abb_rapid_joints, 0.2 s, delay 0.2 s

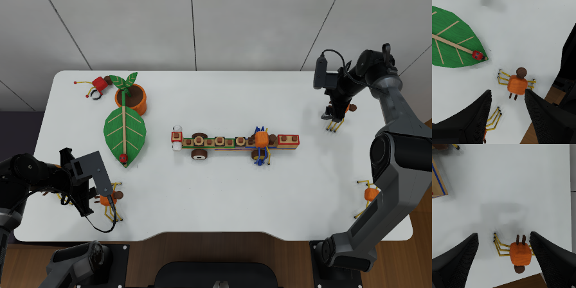R joints -12 115 -91 5 64 -87, 422 -352 127, 11 8 -99, 96 -25 9, 76. L joints 14 61 -38 -13 64 84, 178 296 169, 19 -18 -97, -91 -41 -10, 46. Camera -1 -1 854, 38 -1 -93, -2 -100 1
T_ROB_R: MoveAbsJ [-11.7,115.2,-91.1,5.3,63.8,-86.6], vmax, fine, tool0;
T_ROB_R: g_MoveTo 76.2;
T_ROB_L: MoveAbsJ [13.9,60.6,-38.1,-13.3,64.2,83.8], vmax, fine, tool0;
T_ROB_L: g_MoveTo 46.0;

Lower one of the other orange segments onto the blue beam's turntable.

T_ROB_R: MoveAbsJ [-17.6,117.0,-93.6,7.3,62.2,-91.3], vmax, fine, tool0;
T_ROB_R: g_MoveTo 76.4;
T_ROB_L: MoveAbsJ [17.8,64.9,-35.0,-14.8,63.3,98.8], vmax, fine, tool0;
T_ROB_L: g_MoveTo 46.1;
